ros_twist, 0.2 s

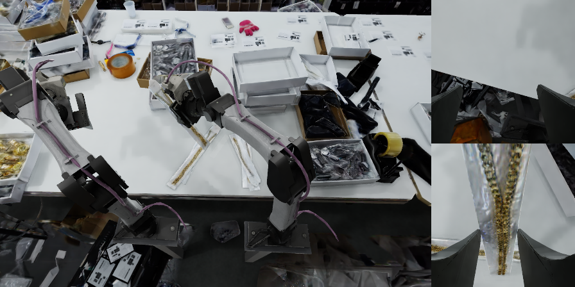R 346 127 216, 36 73 -58, 91 -41 5, 42. L 239 445 270, 49 17 -86, 34 -94 1, 87. Camera -153 -22 878, 51 3 -86, 5 -100 0

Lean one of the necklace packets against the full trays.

right_twist: {linear: {x: 0.042, y: 0.018, z: 0.028}, angular: {x: 0.29, y: -0.20, z: -0.63}}
right_gripper: {position: 0.028}
left_twist: {linear: {x: 0.000, y: 0.000, z: 0.000}, angular: {x: 0.00, y: 0.00, z: 0.00}}
left_gripper: {position: 0.087}
